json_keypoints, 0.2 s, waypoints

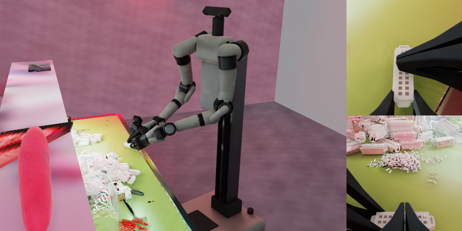R 487 -163 33, 93 34 -13, 34 -94 0, 1. L 483 -132 17, 28 -80 -53, -94 -33 -1, 16. Base. Camera 1340 1410 825, -55 -76 -34, -81 59 0
{"right": {"points": [375.3, -203.5, 48.5, 483.7, -153.5, 32.6, 490.8, -173.0, 32.6]}, "left": {"points": [448.7, -35.7, 80.0, 465.9, -137.8, 16.8, 499.6, -126.1, 17.0]}, "base": [0.0, 0.0, 0.000]}

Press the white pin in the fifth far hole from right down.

{"right": {"points": [371.4, -202.8, 44.5, 479.5, -153.1, 25.7, 486.3, -171.9, 25.6]}, "left": {"points": [450.1, -35.2, 80.0, 469.4, -136.5, 16.9, 496.2, -127.5, 17.0]}, "base": [0.0, 0.0, 0.001]}
